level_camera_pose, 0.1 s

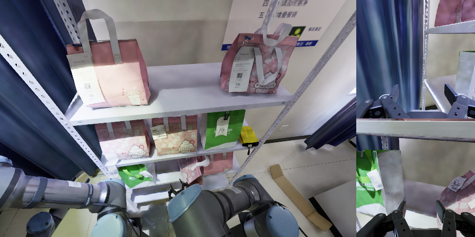R -11 915 324, -37 31 87, 91 -7 41, 61. L -588 890 343, 11 18 98, 99 0 -11, 88. Camera 1140, 0 72 69, 100 -1 0
R497729331463531587591493541061 L353723336511518598599500489088

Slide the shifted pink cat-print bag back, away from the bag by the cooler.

R508736325463523590591490540061 L353722336511518598599500489088
